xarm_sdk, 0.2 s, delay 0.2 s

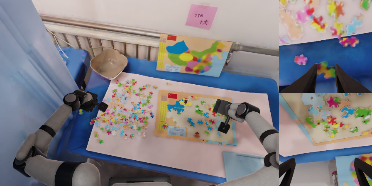R 402 -449 157, 39 -20 -90, 45 89 0, 89. L 481 251 77, 1 -1 -100, -90 43 -1, 27. Camera -3 6 1101, 49 -2 -87, -4 -100 0
right.set_servo_cartesian([402.5, -449.1, 157.2, -180.0, 25.6, 153.1])
right.set_gripper_position(839)
left.set_servo_cartesian([480.8, 251.0, 76.6, -179.2, -0.3, -115.7])
left.set_gripper_position(259)

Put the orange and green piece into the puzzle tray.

right.set_servo_cartesian([402.3, -449.0, 157.0, -179.9, 25.6, 153.1])
right.set_gripper_position(850)
left.set_servo_cartesian([482.4, 215.7, 64.6, -179.5, -2.5, -117.5])
left.set_gripper_position(227)
